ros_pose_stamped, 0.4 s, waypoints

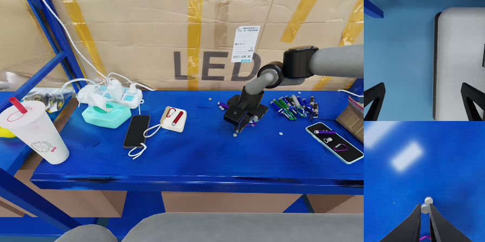R 445 -110 38, -17 13 -98, 64 77 -1, 10. L 73 287 -375, 28 -1 -96, 0 -100 1, 89. Base. Camera 65 59 459, 70 2 -71, 1 -100 -1
right_pose: {position: {x: 0.4451, y: -0.1095, z: 0.0381}, orientation: {x: -0.336, y: -0.936, z: -0.031, w: 0.101}}
right_gripper: {position: 0.0096}
left_pose: {position: {x: 0.0734, y: 0.2873, z: -0.3750}, orientation: {x: 0.990, y: 0.000, z: 0.143, w: 0.003}}
left_gripper: {position: 0.0892}
base: {forward: 0.0000, left: 0.0000, turn_left: 0.000}

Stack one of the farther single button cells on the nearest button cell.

right_pose: {position: {x: 0.4462, y: -0.1089, z: 0.0365}, orientation: {x: -0.339, y: -0.935, z: -0.028, w: 0.100}}
right_gripper: {position: 0.0046}
left_pose: {position: {x: 0.0728, y: 0.2870, z: -0.3752}, orientation: {x: 0.990, y: 0.000, z: 0.139, w: 0.005}}
left_gripper: {position: 0.0891}
base: {forward: 0.0000, left: 0.0000, turn_left: 0.001}
